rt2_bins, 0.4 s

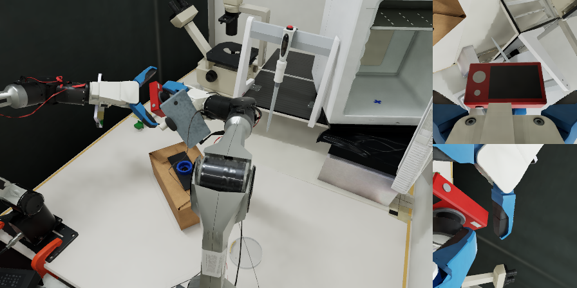R 407 77 273, 23 92 -33, -16 36 92, 41. L 390 103 265, 66 -68 -32, 73 48 48, 98. Camera -208 -416 820, 63 35 -69, 48 -88 -1

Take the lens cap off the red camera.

0 128 128 128 128 128 128 202 128 128 128 128 128 128 118
